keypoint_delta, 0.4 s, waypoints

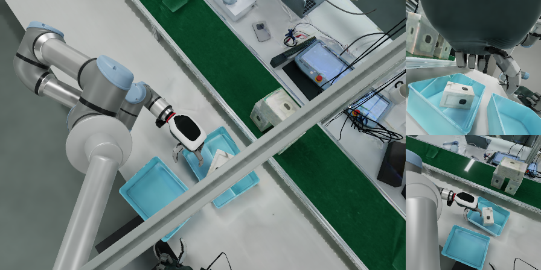R -145 1381 -103, -22 -3 97, -97 -7 -23, 96, tips 39 54 200, 47 167 207, 32 113 125, 3 132 142, -23 143 118. L -57 1297 250, -9 63 -77, 99 -1 -13, 89, tips -28 64 201, -35 167 209, -19 114 124, -3 124 104, 16 127 84. Camera 1516, 0 96 27, 100 0 0

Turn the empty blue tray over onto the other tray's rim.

R499511502 L339635572516455477504408444t500500500i500500500
